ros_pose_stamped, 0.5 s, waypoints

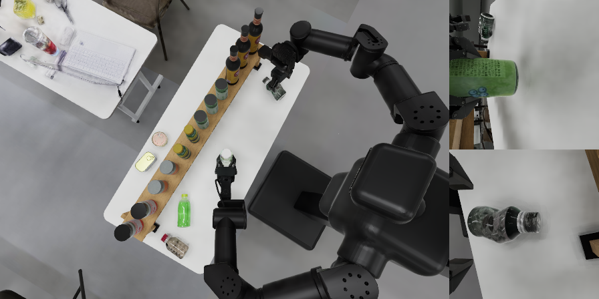R 400 -366 100, -25 7 -97, -27 -96 0, 93. L 445 73 88, 41 -74 -53, 87 49 0, 46. Camera 397 176 1124, 7 -12 -99, -86 -51 0
right_pose: {position: {x: 0.3995, y: -0.3663, z: 0.0997}, orientation: {x: -0.982, y: 0.134, z: 0.130, w: 0.017}}
right_gripper: {position: 0.0928}
left_pose: {position: {x: 0.4451, y: 0.0729, z: 0.0883}, orientation: {x: 0.442, y: 0.753, z: -0.247, w: 0.420}}
left_gripper: {position: 0.0461}

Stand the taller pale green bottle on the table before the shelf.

right_pose: {position: {x: 0.4010, y: -0.3679, z: 0.1019}, orientation: {x: -0.983, y: 0.134, z: 0.128, w: 0.015}}
right_gripper: {position: 0.0925}
left_pose: {position: {x: 0.4477, y: 0.0699, z: 0.0707}, orientation: {x: 0.442, y: 0.749, z: -0.248, w: 0.427}}
left_gripper: {position: 0.0335}
